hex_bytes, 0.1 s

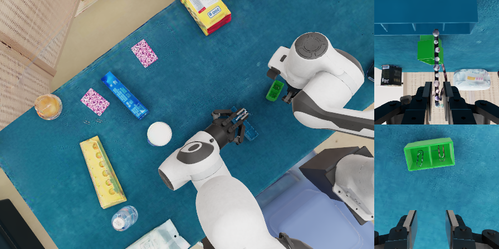R 326 1087 208, 17 98 -13, 58 0 81, 28. L 162 1103 138, 68 44 58, -65 0 76, 11. Camera 1224, -1 100 10, 100 1 0

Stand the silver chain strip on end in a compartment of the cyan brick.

8078047FE7FD8097FCAB58008057F97F6803808FF5
